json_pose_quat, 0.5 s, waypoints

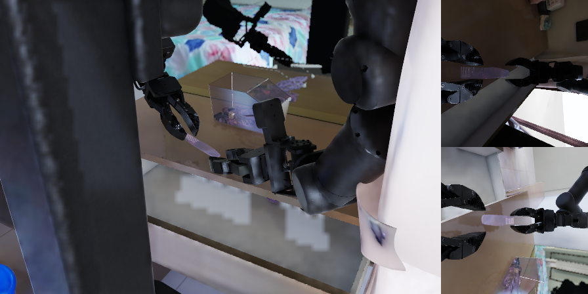R 128 -41 151, 26 90 -34, 96 -28 -1, 41. L 164 84 169, -25 -81 -52, -96 29 1, 27. Camera -518 -497 604, 72 51 -47, 58 -82 0
{"right": {"position": [0.128, -0.041, 0.151], "rotation": [0.348, -0.655, -0.488, -0.460], "gripper": 0.041}, "left": {"position": [0.164, 0.084, 0.169], "rotation": [0.393, 0.522, -0.700, 0.289], "gripper": 0.027}}

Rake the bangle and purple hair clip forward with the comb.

{"right": {"position": [0.131, -0.029, 0.151], "rotation": [0.343, -0.653, -0.492, -0.462], "gripper": 0.000}, "left": {"position": [0.165, 0.084, 0.170], "rotation": [0.392, 0.523, -0.699, 0.290], "gripper": 0.000}}
